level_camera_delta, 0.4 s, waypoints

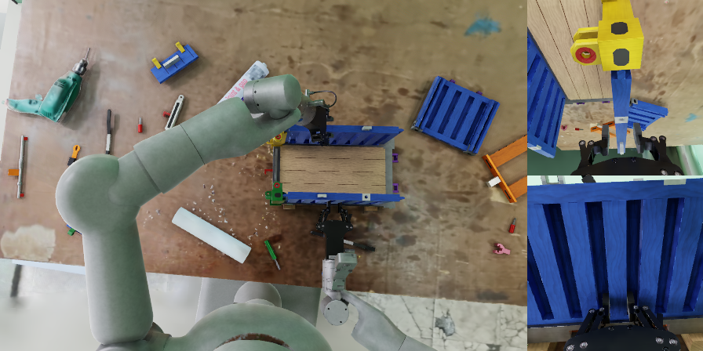R 178 1067 50, 2 0 100, 100 0 -2, 21. L 142 924 219, 50 87 -2, 2 1 100, 31. Camera 1150, 0 99 12, 100 0 0

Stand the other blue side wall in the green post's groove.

R501500499499499500512 L500500500500500500501
